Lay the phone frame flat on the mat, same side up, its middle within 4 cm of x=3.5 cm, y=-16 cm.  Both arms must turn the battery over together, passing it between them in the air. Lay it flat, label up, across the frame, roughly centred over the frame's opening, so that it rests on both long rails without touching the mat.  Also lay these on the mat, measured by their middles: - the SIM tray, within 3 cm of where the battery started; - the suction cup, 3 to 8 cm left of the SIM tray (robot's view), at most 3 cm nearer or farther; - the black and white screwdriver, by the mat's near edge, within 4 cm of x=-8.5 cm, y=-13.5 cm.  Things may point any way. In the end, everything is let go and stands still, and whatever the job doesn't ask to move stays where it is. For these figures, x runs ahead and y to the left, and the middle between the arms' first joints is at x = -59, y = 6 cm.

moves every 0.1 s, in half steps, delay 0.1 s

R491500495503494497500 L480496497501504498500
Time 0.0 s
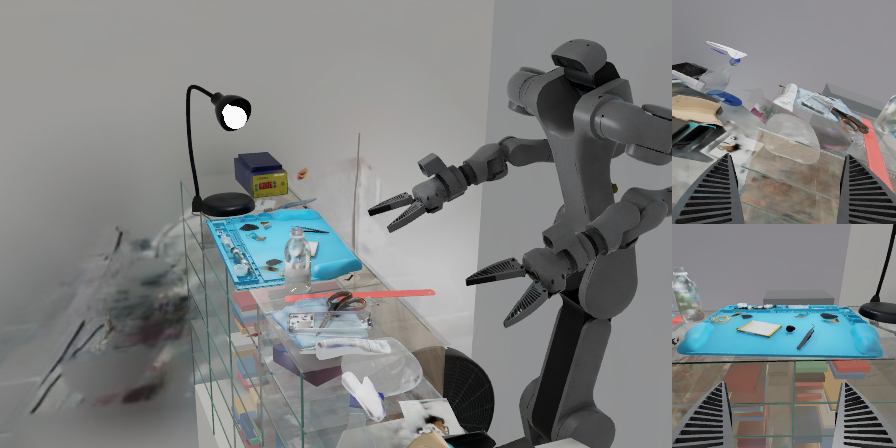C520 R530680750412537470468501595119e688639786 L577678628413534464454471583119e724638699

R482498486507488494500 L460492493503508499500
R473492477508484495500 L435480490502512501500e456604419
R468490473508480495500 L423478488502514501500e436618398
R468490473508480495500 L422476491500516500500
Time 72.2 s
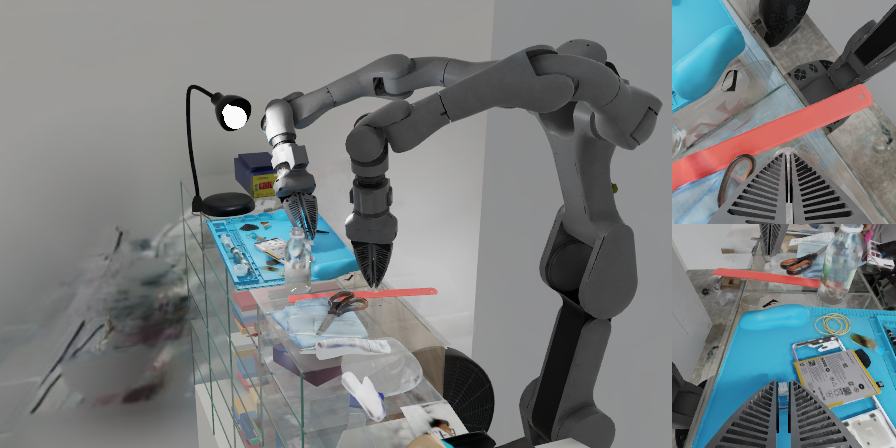C520 R488680719525572435407500464011e545607802 L526677648506597523597500475003e595560635

R504514495
R503510497
R503506497 Le495494518
R502504494 Le495494519
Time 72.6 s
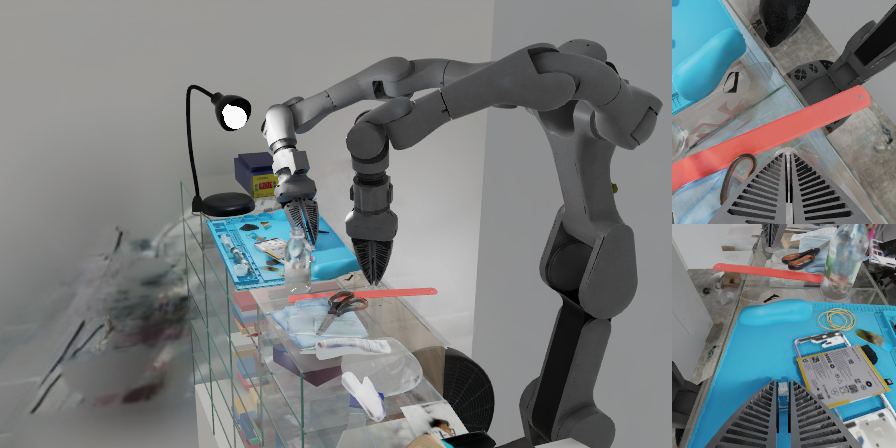C520 R488683719525572435407500464011e545608802 L526677648506597523597500475003e595559636

R502504494498500499512e499490497 L496494500
R503504497498500499512e498488499
R499496497499498502509 L500500496
R495498496499500502505 L500500496
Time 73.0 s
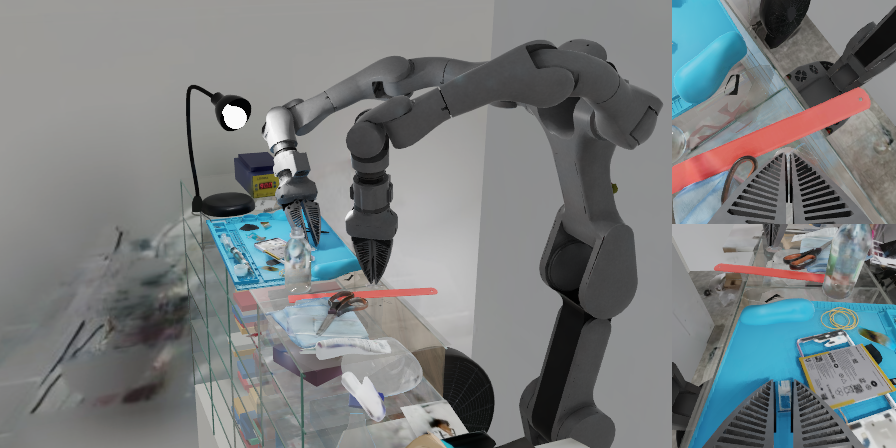C520 R489684719526571434407500464019e545607802 L526676648505597523597501475003e595558638

R500478496
R504460500 Le496496516
R486448492509502510500 Le496496516
R473450485517502517500
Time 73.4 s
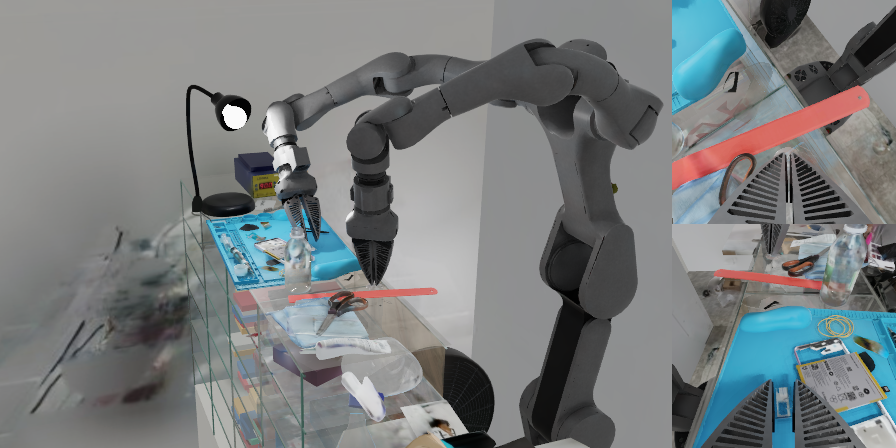C520 R488680718524572435407499464021e545604802 L526676648506597523597500475003e595558639

R460452472521502523500
R454464469526504527500
R455470468528504528500
R455468468526504527500
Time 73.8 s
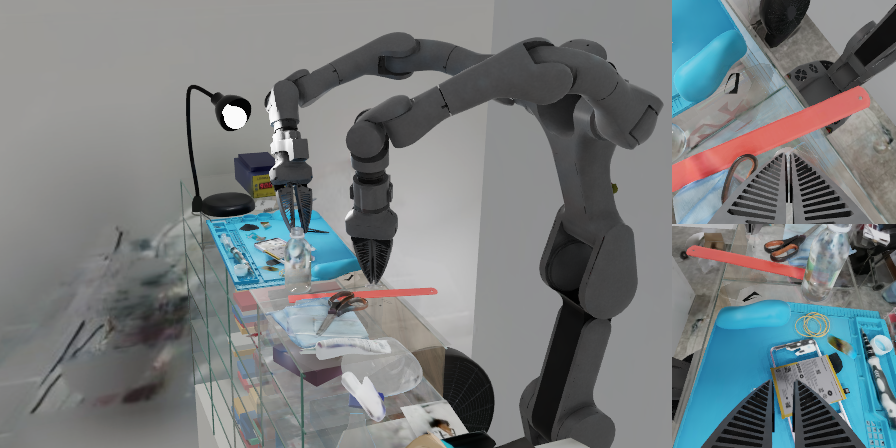C520 R480674714510585448406490466021e545591800 L526676648506597523597500475003e595558639

R455472468528502528500
R454476469528502528500
R447490471526502523500
R439504474523504519500
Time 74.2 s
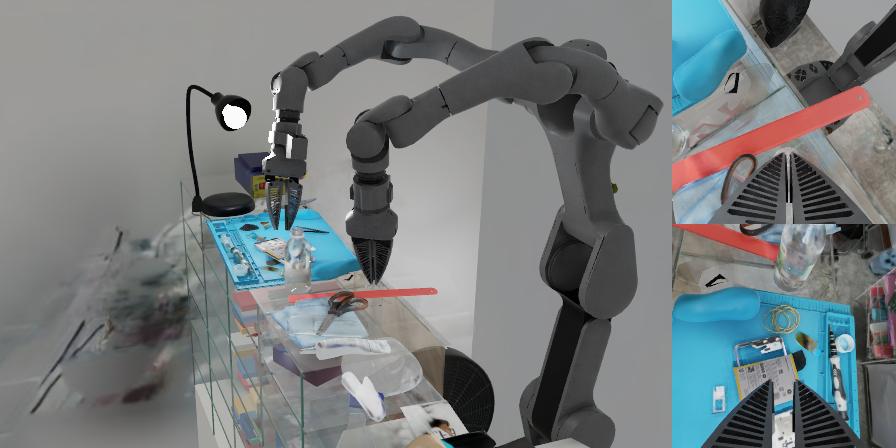C520 R470669708491593464409478465021e543581791 L526676648506597523597500475003e594558640

R445514477518502515500
R454524480512500509500
R458528486509502505500
R469530490507500505500
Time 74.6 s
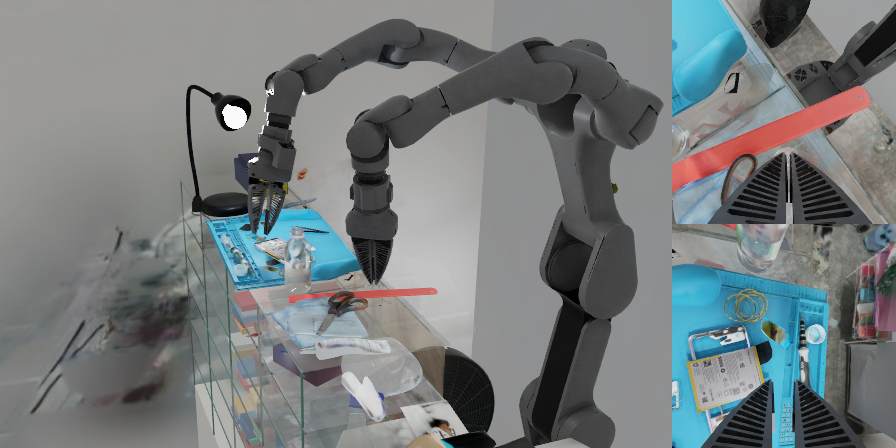C520 R457672703480595475410472465021e540582778 L526676648506597523597500475003e594558640

R478524491
R480518490504498501500
R486516492
R492514493
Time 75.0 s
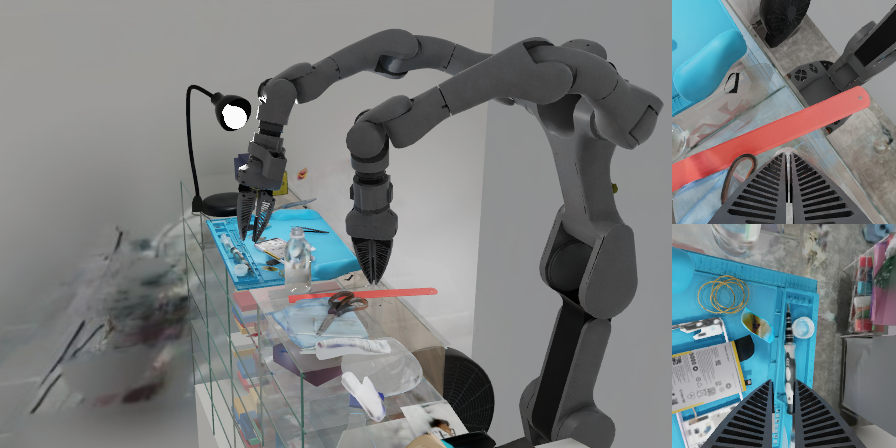C520 R452675702478595478411471464021e539587772 L526676648506597523597500475003e594558640

R494514498502500501500
R497512497
R494510498
R492508499
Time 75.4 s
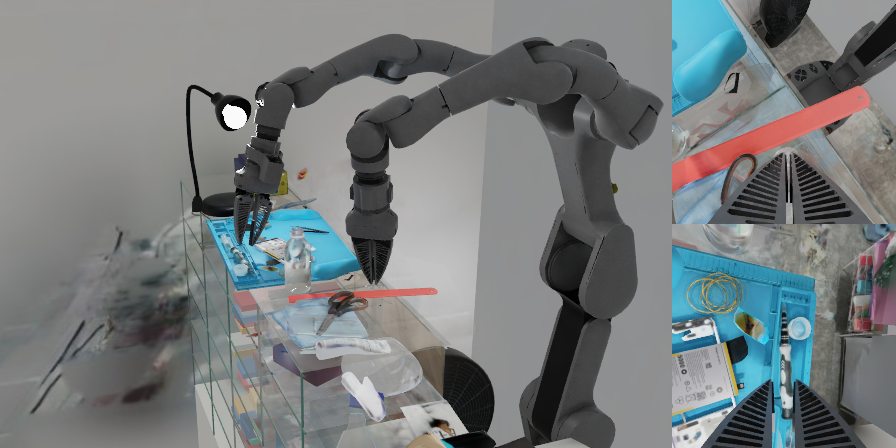C520 R450676701477595478411470464021e538589769 L526676648506597523597500475003e594558640

R497510497503498499500
R499510497
R503506497
R504504500
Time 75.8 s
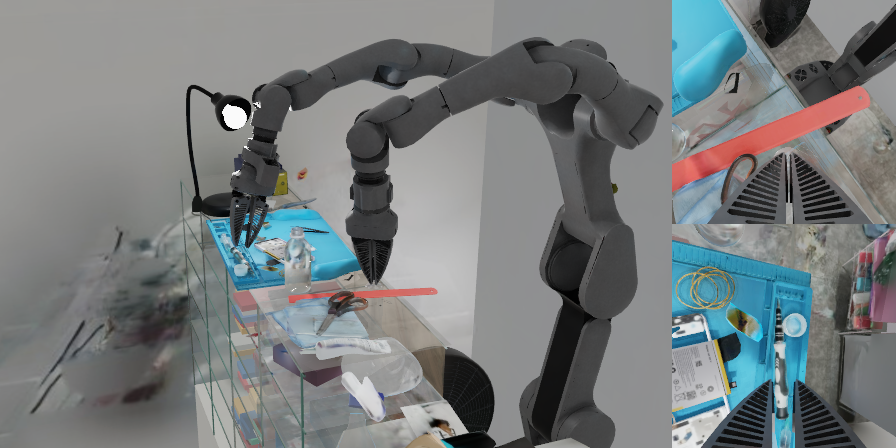C520 R449677701477595479411470464021e538591767 L526676648506597523597500475003e594558640

R504502500
R504502500
R505502498
R507502498
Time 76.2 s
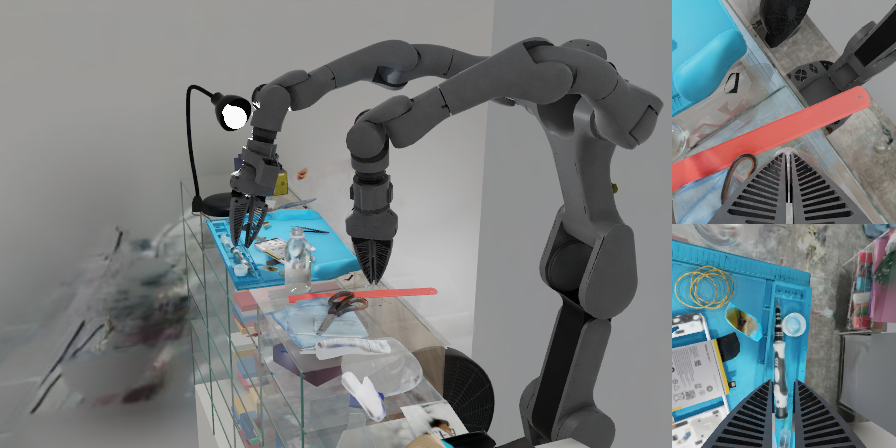C520 R448677701477595479411470464021e538592766 L526676648506597523597500475003e594558640

R504502500
hold
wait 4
R497508501 L495498518500494500500
R494516500 L490496532502488501500
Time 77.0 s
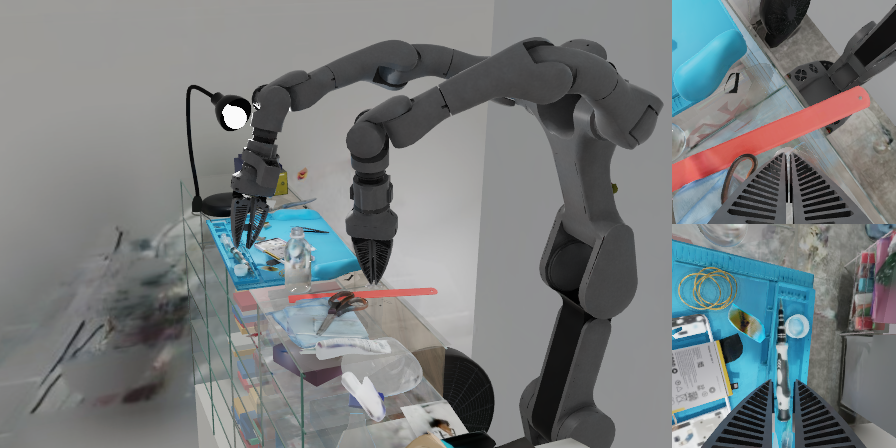C520 R449678701477595479412471464021e538592766 L525676649505597523597501476003e594557641

R494522500 L484492552502480501500
R496524499 L479490565503476499500
R498518499 L486492548501482498500
R499514497 L486496546500482500500
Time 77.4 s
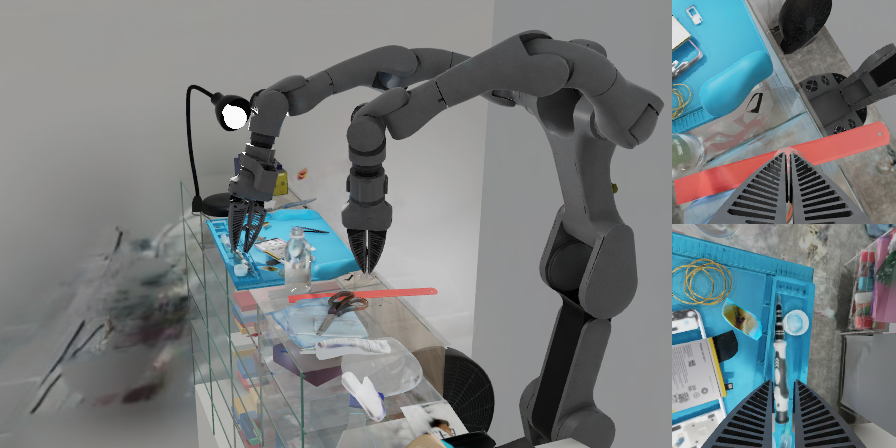C520 R448681701477595479411471464021e538595765 L522674659502597526599501489003e595555644

R498512495 L481494559502478501500
R500512496 L483492562503478499500
R500512496 L479496560503478499500
R499510497 L476500563503476499500
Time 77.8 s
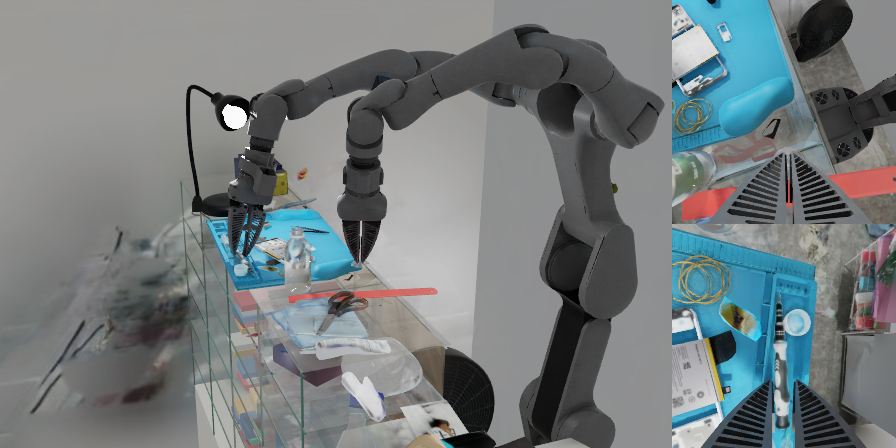C520 R447683701477595479411471464021e538597763 L517673673497596528600501506003e594553650

R499510497 L476500563502476501500
R501508498 L474506561500478500500e490510522
R501506498 L474510563501480498500e485518522
R499506497 L472516556501480498500
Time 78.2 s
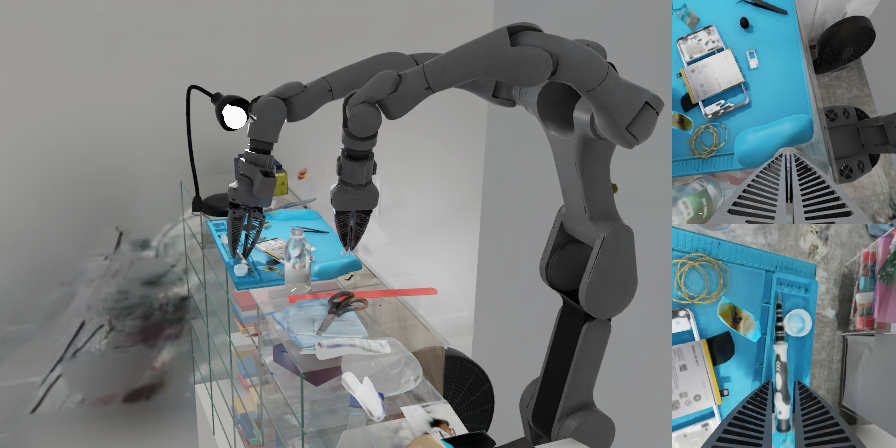C520 R447684700477595479411471464021e538598763 L512672685492595529598502520003e593553655

R499504497500502500489 L471518558503480499500
R501504498500502500489 L468518561503480499500
R500502500500500500494 L469520559503482499500
R500502500500500500495 L471522559501484498500
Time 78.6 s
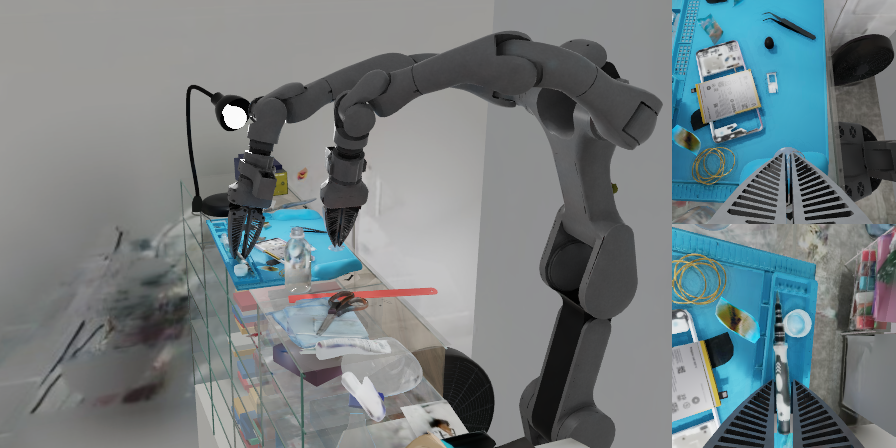C520 R447685700477595479411471464016e538599762 L503674698487595530594502535003e589559663

R500502500500500500495 L470526561501482498500
R500502500500500500504 L479522548501486498500e482540525
R502492501 L491532529e484536507
R503482503 L492544510
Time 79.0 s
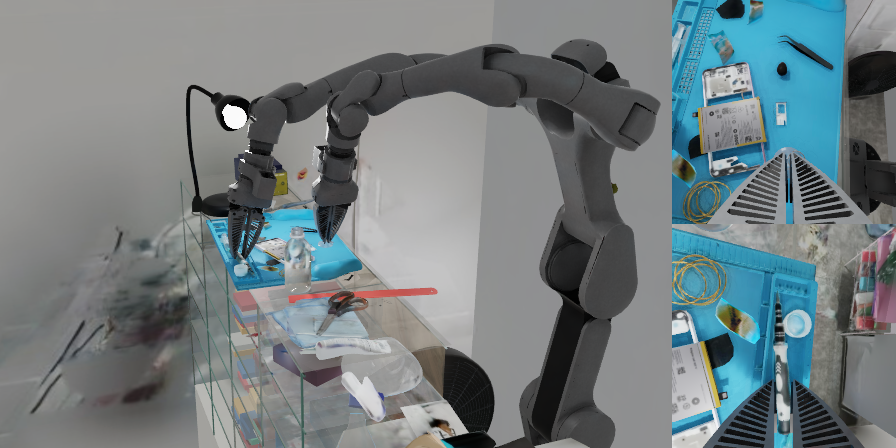C520 R447684700478595479411471464016e538598763 L499677708485594530591501542003e586565670

R505472504 L498538506
R502466505 L503528503
R500456506 L501518496
R500446506 L501514496
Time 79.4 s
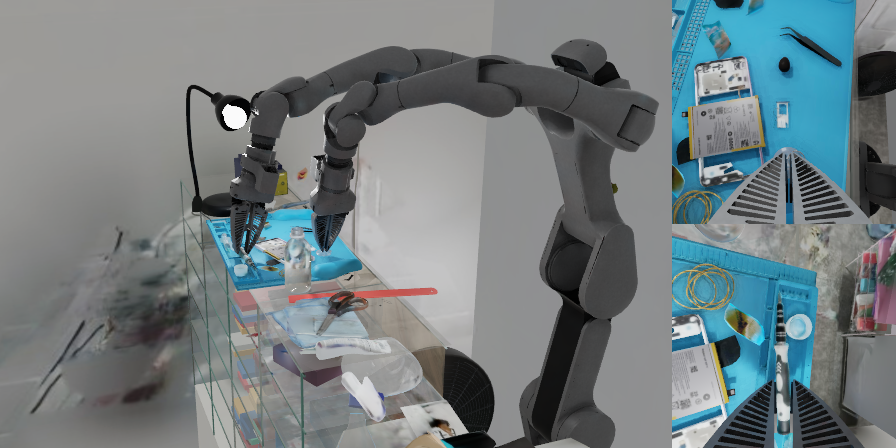C520 R449680700478595479411472464016e538594765 L498683709485594530590500543003e584570670

R502448505 L501510498
R502454505 L499508497e497506486
R501472503 L499506497500500500521e496506483
R497486501 L503508493501498498521
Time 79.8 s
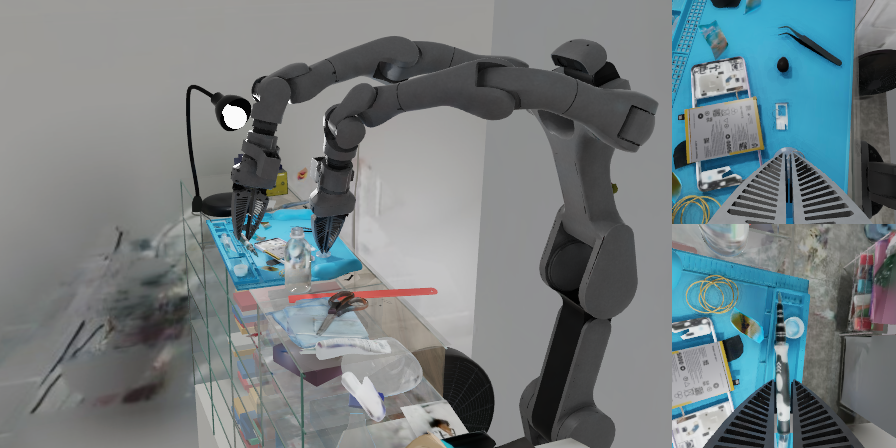C520 R450672701478595479411471464016e538589766 L498684710485594530591501543007e584571670

R499494502 L503504493498500499512
R499494502 L502502494
R499496502 L505484493
R497496503 L505466491
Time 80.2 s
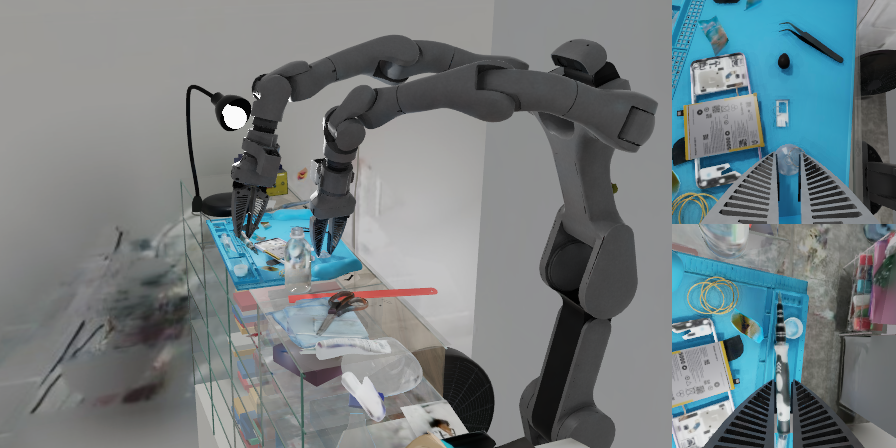C520 R450672701478595479411471464016e538589766 L498684709486594529590500543023e584569667

R497496501 L514450475502498501500
L523444462e523448436
L517454466
Re501488498 L520470454504496501500
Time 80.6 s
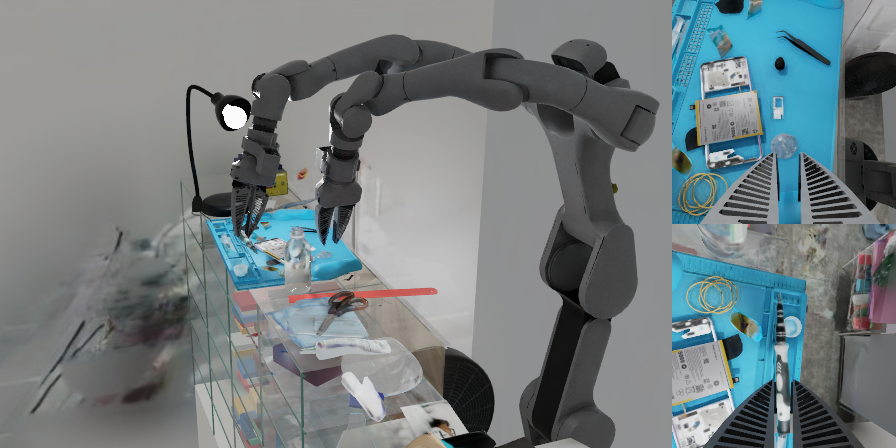C520 R449671701477595479411471464016e538588766 L502674704485594530590500543023e587562659

Re501488498 L530474445503496503500
R495492492 L532470444506496502500
R499498497 L532468444506496502500
R499502504 L534470440506496502500
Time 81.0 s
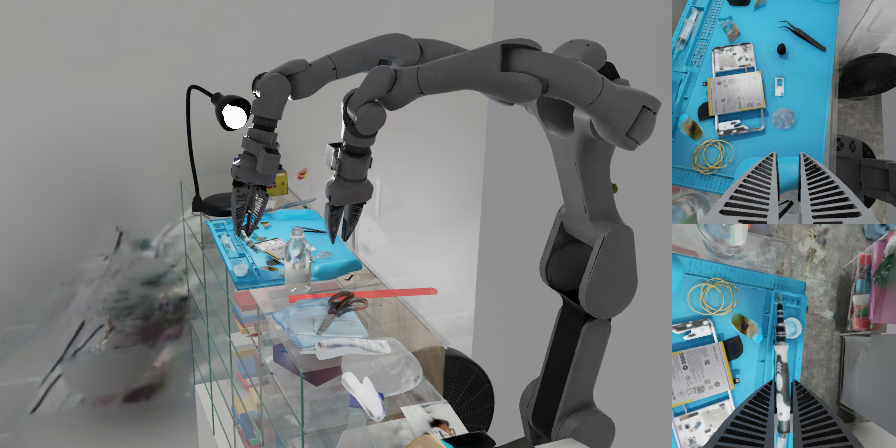C520 R449671701478595479411471464016e539587766 L508670693483593532589500546023e593556646

L535468443505496504500
L533468442505496504500e549484422
L535468443507496503500e551490423
L536474441506494502500
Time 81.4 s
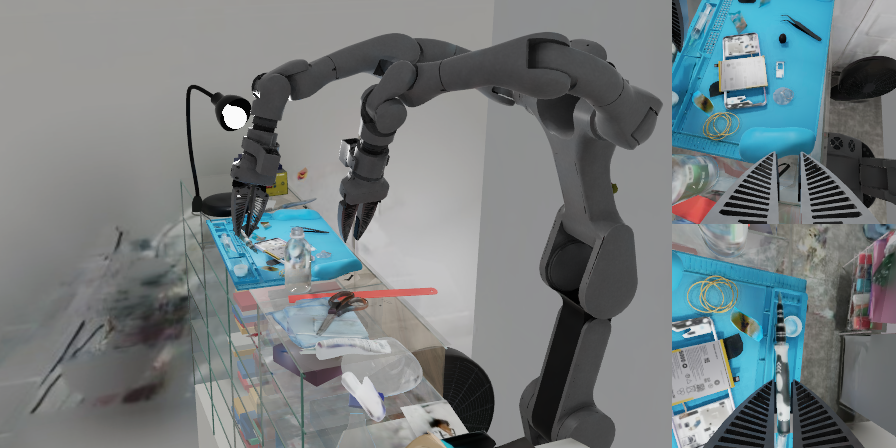C520 R449671701477595479411471464016e539587766 L514665684481592534588501547023e601552635

L531476448504496501500
L521476457503498503500
L517482466
L516486474504498501500
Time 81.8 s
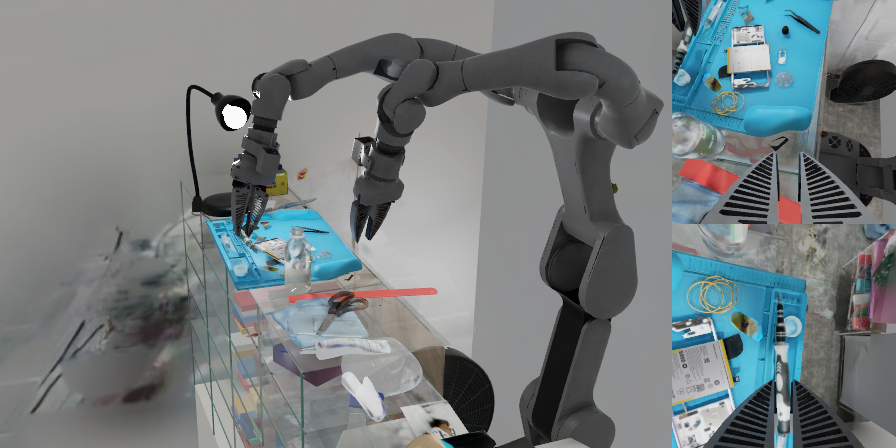C520 R449671701477595479411471464016e539587766 L520661674479591536587500550023e609550625

L512488479e523504473
L511490483
L512496485
L509498487
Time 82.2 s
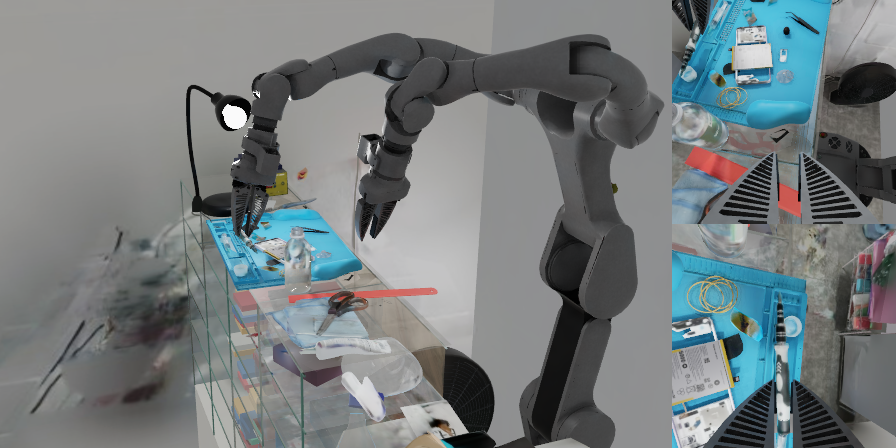C520 R449671701477595479411471464016e539587766 L522659670478590538586500550023e614550621

L507496488501500503500
L508496490
L506496490
L504494489
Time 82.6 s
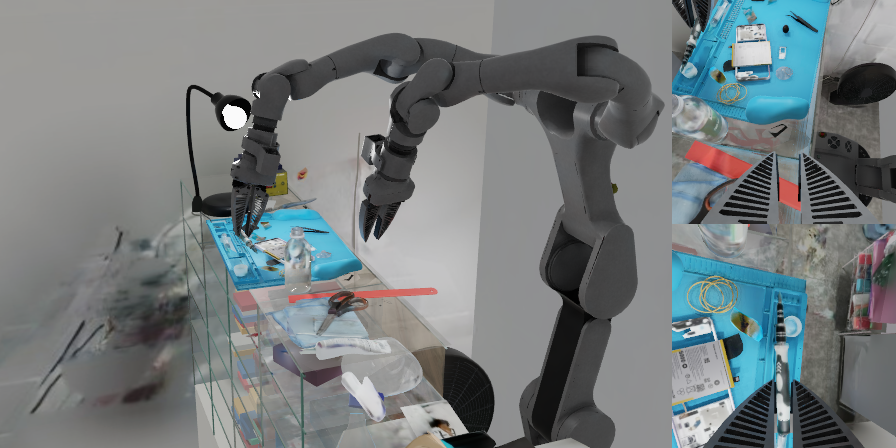C520 R449671701477595479411471464016e539587766 L524659668478590538586500550023e616550619

L503496493
hold
hold
hold
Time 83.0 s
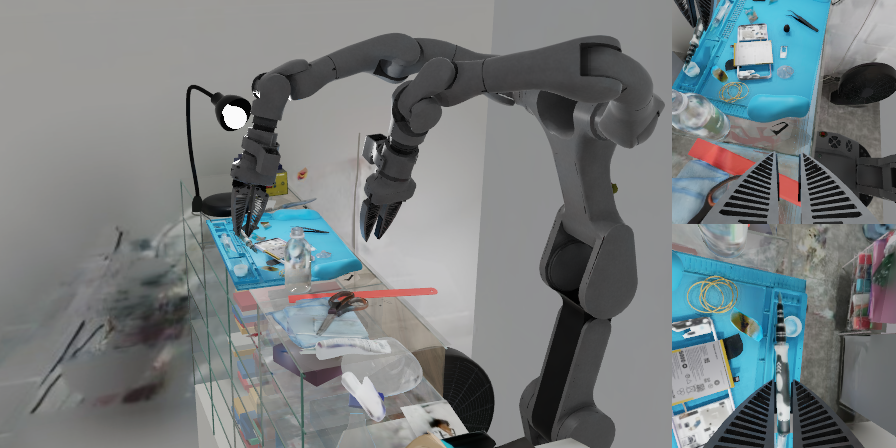C520 R449671701477595479411471464016e539585768 L524658667477590538586501550023e617550618

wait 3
R518500509501502498500
R534498517
R551492530502504494500
R559488536503506493500
R552488533502506494500
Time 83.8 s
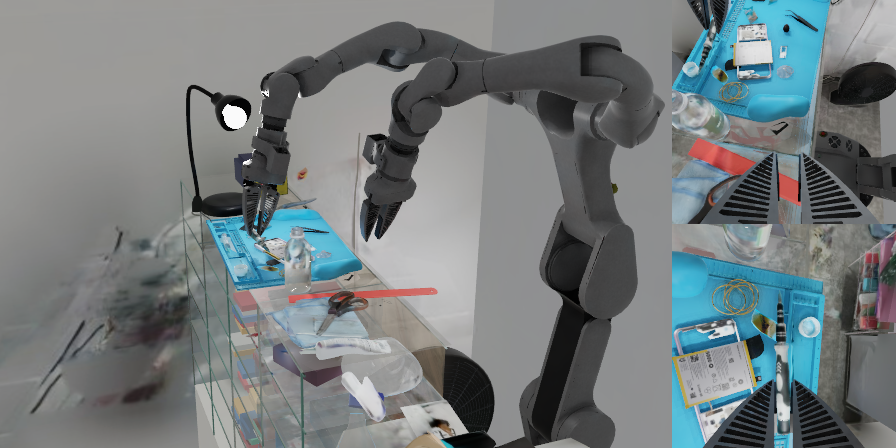C520 R458671704480596481410474465016e540580773 L524658667477590538586501550023e617550618

R552490533502506494500
R559492536502506494500
R565492538502506494500
R538492523e510490534
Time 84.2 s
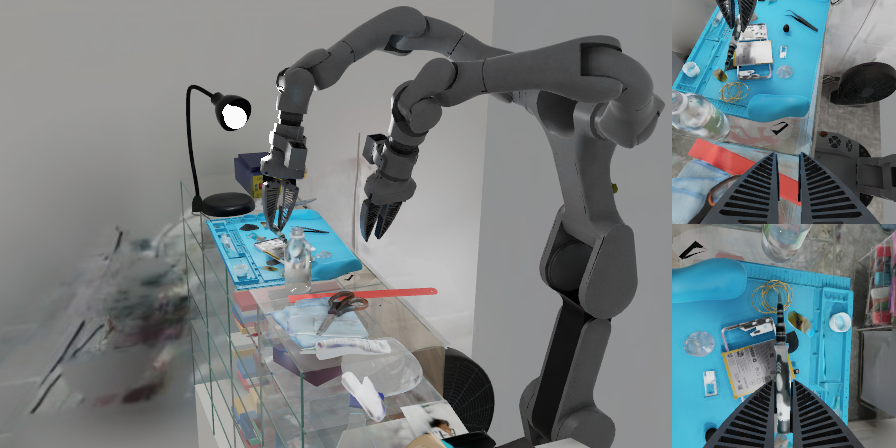C520 R469671711484597483408479467016e543572782 L524658667477590538586501550023e617550618

R538498523501504496500e509498533
R555508534503504493500
R564508540503504493500
R536502524
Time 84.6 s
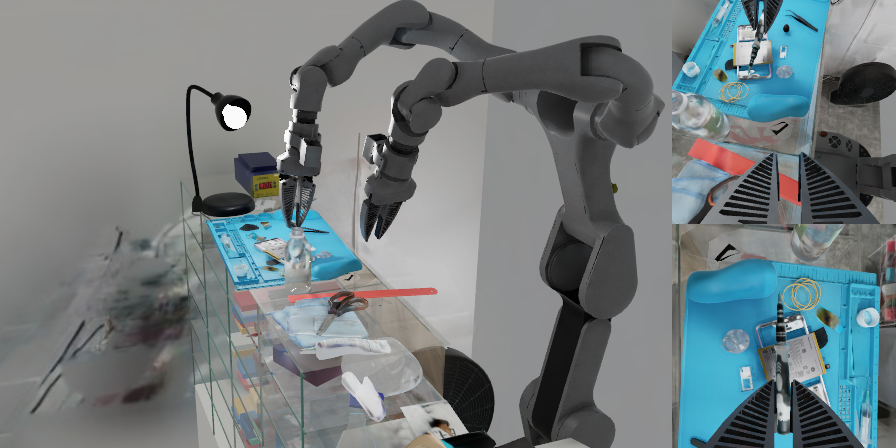C520 R480671716487598484407483469016e546570789 L524658667477590538586501550023e617550618

R538506523501504496500
R552514531504506495500
R563516537502506494500
R538506523e511506532
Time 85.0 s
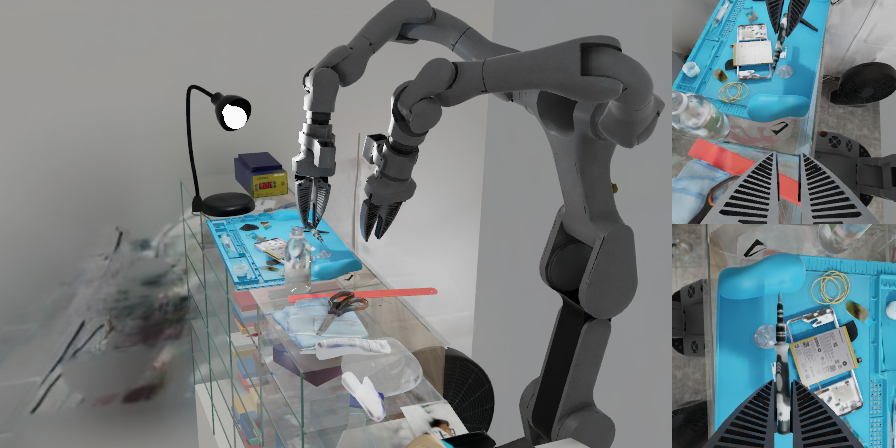C520 R489673721490599486405486471016e548568795 L524658667477590538586501550023e617550618

R536510523501504496500e510510530
R549520529503504497500
R549522529503502497500
R532526517
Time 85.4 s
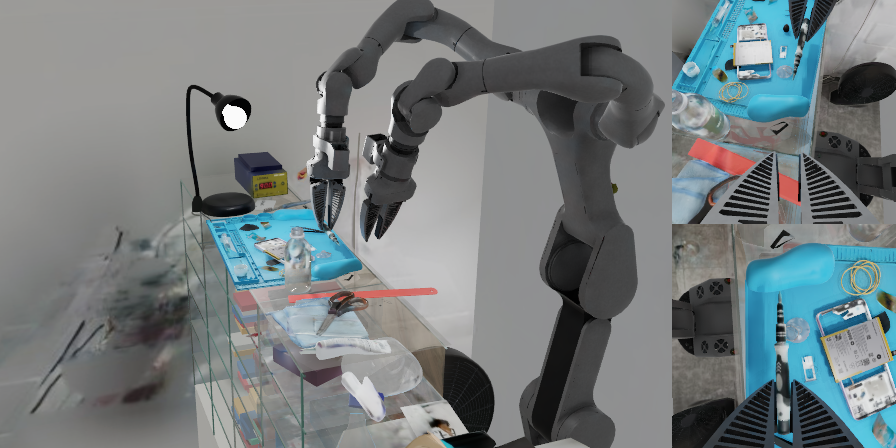C520 R500677727493599487404489473016e551569801 L524658667477590538586501550023e617550618

R517536511
R512534509
R508528507
R505518504
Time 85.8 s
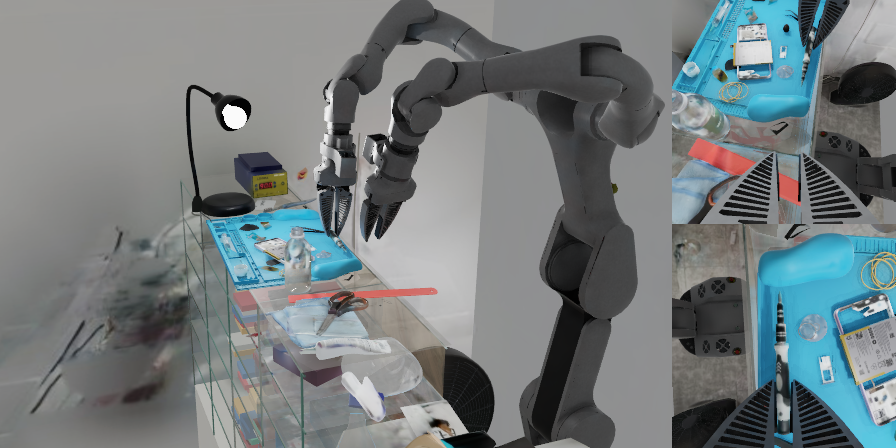C520 R501681727492599487404489473016e551570803 L524658667477590538586501550023e617550618

R505516504
R502512505e497516503
R502510505e497514503
R505508504501502498517
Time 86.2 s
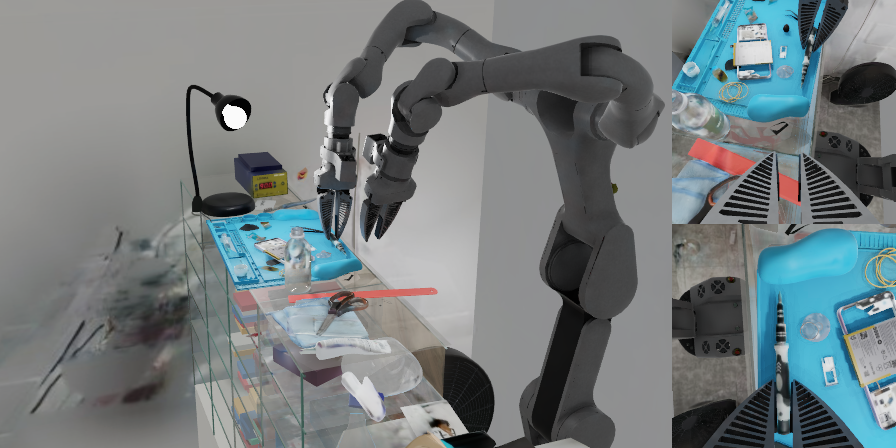C520 R501683727492599487404489473016e551572803 L524658667477590538586501550023e617550618

R505506504501502498517
R503504503501500498512
hold
R501484503
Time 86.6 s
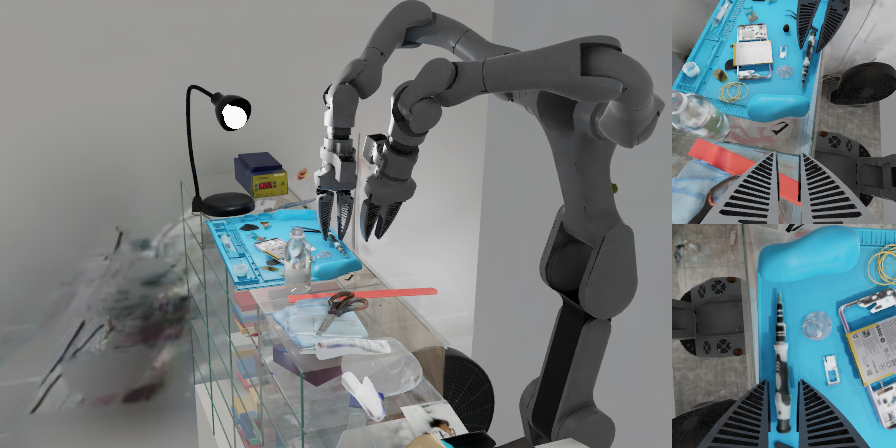C520 R502684728493599487404489474031e551572804 L524658667477590538586501550023e617550618

R500466504
R487434506497504501500
R479414511496506500500
R468406516494510500500
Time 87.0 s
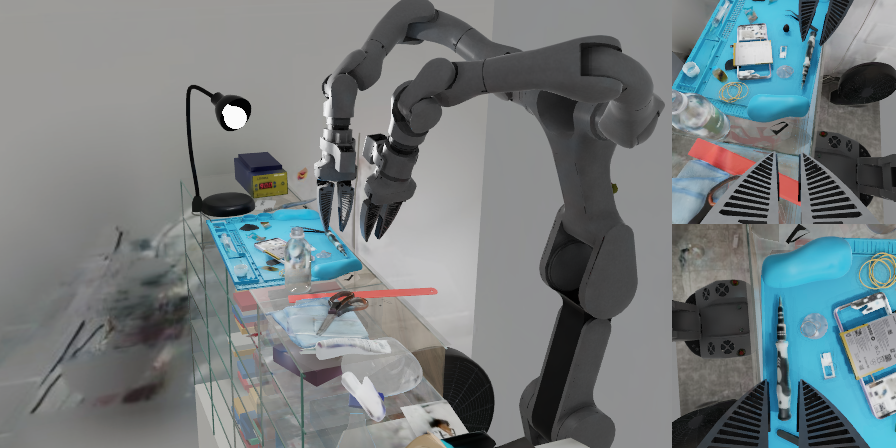C520 R501674729494599486403491476031e553569805 L524658667477590538586501550023e617550618

R463408518491512501500
R468428516493512502500e512498518
R474446511496508500500e506502511
R486472508
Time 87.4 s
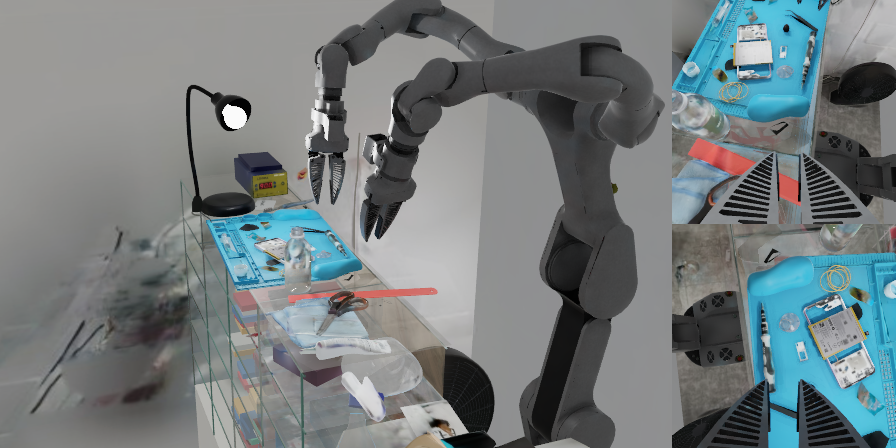C520 R496660731493598482402490482031e555567808 L524658667477590538586501550023e617550618

R494490504
R497496501
R497496501
R497496501
R497496501
hold
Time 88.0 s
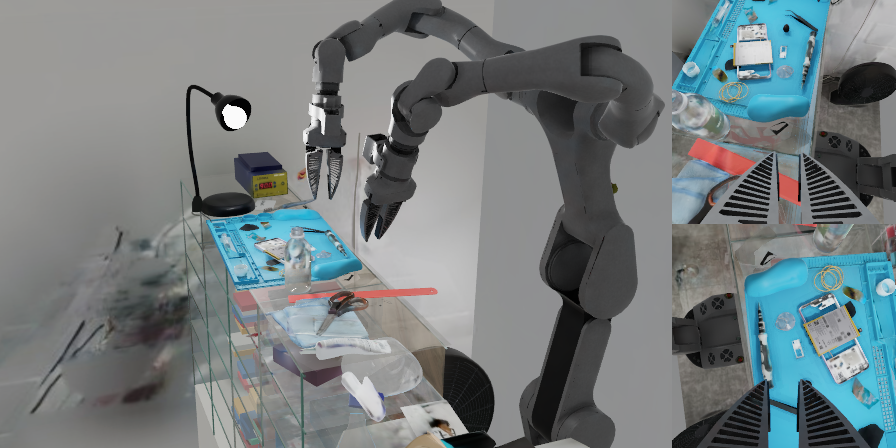C520 R495658732494598482402491483031e556567808 L524658667477590538586501550023e617550618

hold
hold
hold
hold
